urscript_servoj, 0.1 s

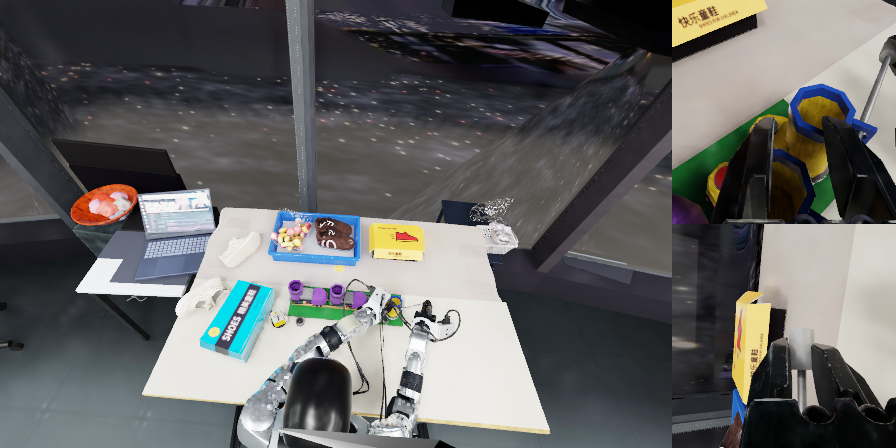R joints -33 -19 -18 14 88 1 -32, 430 -310 94, 89 -33 -31, -37 -13 -92, 14. L joints -81 -9 -44 59 -48 21 6, 421 -174 108, 70 -60 -39, -64 -77 3, 27. Camera -85 -15 1019, 67 5 -74, 11 -99 3
servoj([-0.5726, -0.3396, -0.3166, 0.2499, 1.5340, 0.0211, -0.5585]) # right
rq_move(212) # right
servoj([-1.4090, -0.1594, -0.7620, 1.0312, -0.8417, 0.3599, 0.1093]) # left
rq_move(171) # left

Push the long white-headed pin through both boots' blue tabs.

servoj([-0.5725, -0.3393, -0.3166, 0.2494, 1.5340, 0.0211, -0.5600]) # right
rq_move(255) # right
servoj([-1.3953, -0.1562, -0.7752, 1.0458, -0.8370, 0.3847, 0.1161]) # left
rq_move(169) # left
